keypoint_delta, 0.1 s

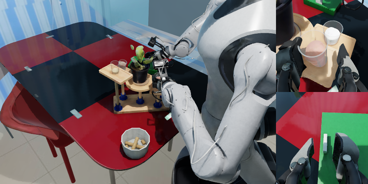R 49 749 1252, -87 43 23, 25 -1 97, 31. L 110 656 905, -17 33 93, 98 -6 20, 55. Camera 851, 0 63 78, 100 0 0

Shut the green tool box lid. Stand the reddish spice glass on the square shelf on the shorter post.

R504479499498497496501497505 L502497491505500501496501500
